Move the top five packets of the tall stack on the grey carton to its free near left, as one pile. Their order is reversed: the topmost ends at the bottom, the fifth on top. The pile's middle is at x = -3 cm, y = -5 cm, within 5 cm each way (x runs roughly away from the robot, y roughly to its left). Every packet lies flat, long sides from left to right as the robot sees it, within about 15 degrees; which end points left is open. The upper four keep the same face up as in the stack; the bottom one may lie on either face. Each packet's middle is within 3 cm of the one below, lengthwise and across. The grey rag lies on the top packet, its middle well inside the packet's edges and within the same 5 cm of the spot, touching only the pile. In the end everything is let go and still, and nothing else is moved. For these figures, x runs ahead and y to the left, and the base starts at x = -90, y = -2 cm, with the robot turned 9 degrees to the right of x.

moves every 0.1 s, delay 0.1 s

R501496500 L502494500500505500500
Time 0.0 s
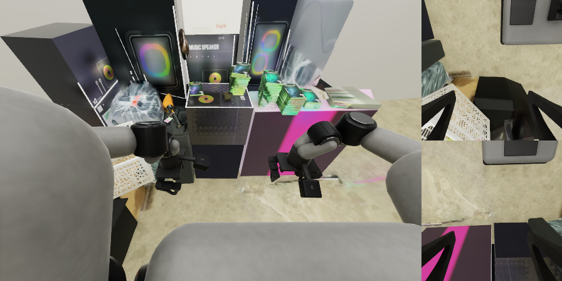C545 R564621320500600496400500502089e623559261 L474620319501600497499497400089e417531269

R503493498 L504489500501510500500
R505489498501500499500e506469501 L505483501502515501500
R505487498e506462501 L507480499501517501500
R509479498503499498500 L510471500501524502500e507469491
R511475498503499498500 L511464501503530503500e508464487
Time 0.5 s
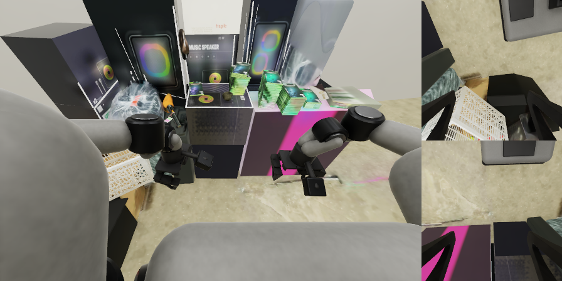C545 R565616319498600497400498502089e624547261 L478611319500600499472499404089e418524266

R513469496503499498500 L510458506505532503500
R514465495503500498500 L511456508505533503500
R516461495504499497500 L510458504504533503500
R517460496504499497500 L512459503504533503500
R516460495504499498500 L511460502503533503500e508479492
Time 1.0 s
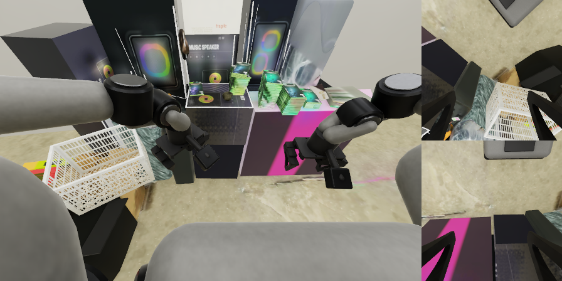C545 R569598317498600503400498502089e622519256 L485591321498600507423503436089e421512261

R515460496505499498500 L511460503503533503500e510480496
R513465496504499497500 L512459505504532502500
R511469496503499498500 L515460503504532502500
R509478496 L510469502502525502500
R507484497501501499500 L508476501501520502500
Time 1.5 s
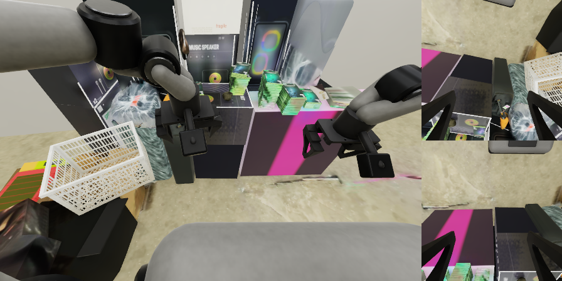C545 R574583316499600509400499498089e616502247 L491571323500599515401502486089e423506260

R506488498e499499489 L507483500501516502500
R506489498501500499500e500501490 L507485501501513501500
R503491501 L503492500500507501500
R502495501 L500497500e504496500
R503499500
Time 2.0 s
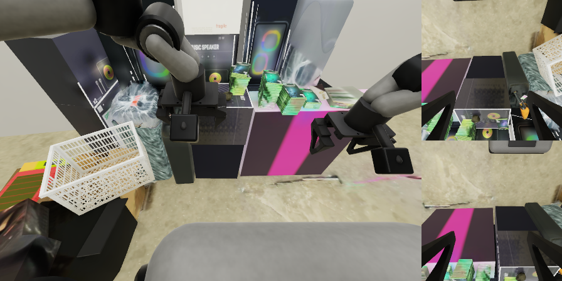C545 R575579315499600510400499499089e615500244 L493565324501599517400500503089e425505263

R503500500
R502500500 L502501499
R502500500 L502501499
hold
hold
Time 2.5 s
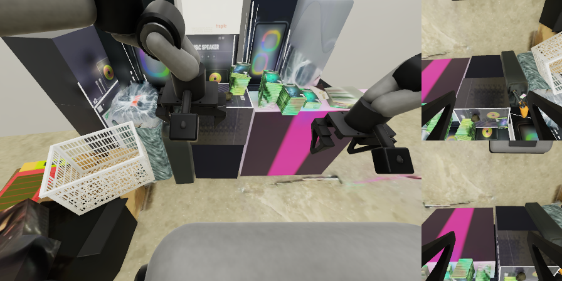C545 R575579315499600510400499499089e615500244 L493565323500599516400500503089e425504263

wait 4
B504498500
B509497500
B514495500
B517494500
B518493500
B518493500
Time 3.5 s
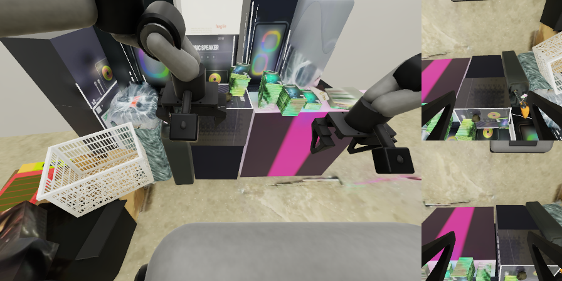C546 R574576315500600510400500500089e613498243 L492563324500599516400500504089e424501264

B518493500
B518493500
B518493500
B518493500
B518493500
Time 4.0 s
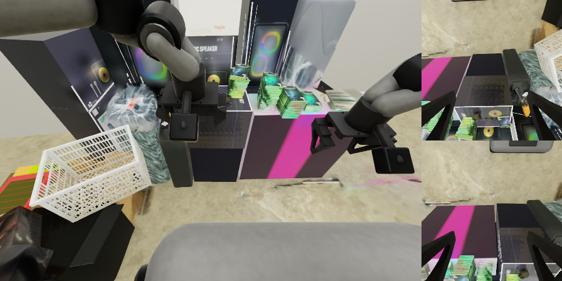C546 R575575315499600510400500499089e615497244 L493562323500599516400500503089e425501262

B518493500
B518493500
B518493500
B518493500
B518493500
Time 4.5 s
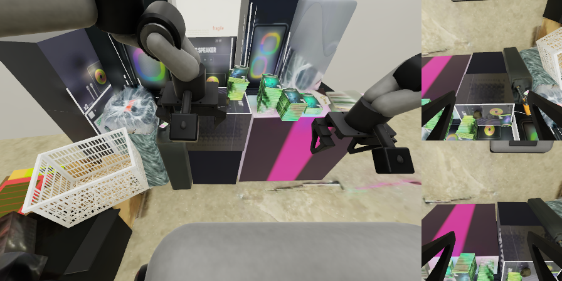C546 R575575314499600510400500499089e614497243 L492561322500599516400500503089e425500261

B518493500
B518493500
B518493500
B518493500
B518493500
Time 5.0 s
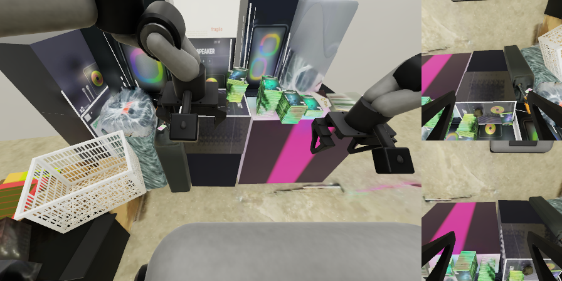C546 R575574315499600510400500499089e614496244 L493561323500599516400500503089e425500263

B518493500
B518493500
B518493500
B518493500
B518493500
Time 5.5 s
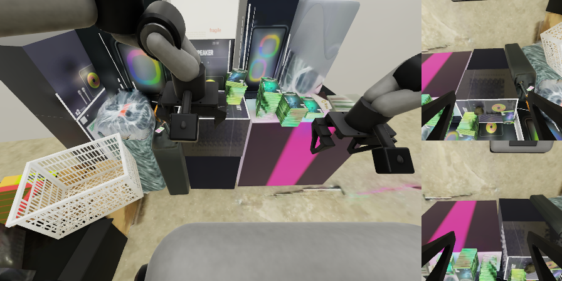C545 R574575317499600510400500498089e614497246 L492561325500599516400500503089e424500264

B518493500
B518493500
B518493500
B518493500
B518493500
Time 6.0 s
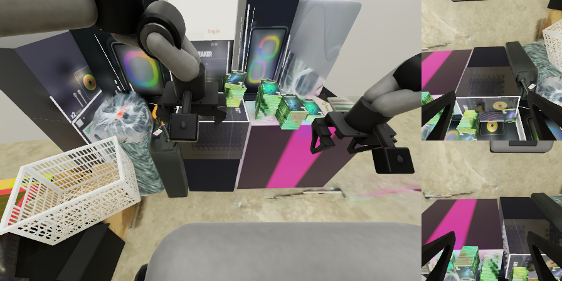C546 R573575316499600510400500498089e613496245 L491561324500599516400500503089e423500263

B518493500
B518493500
B518493500
B518493500
B518493500
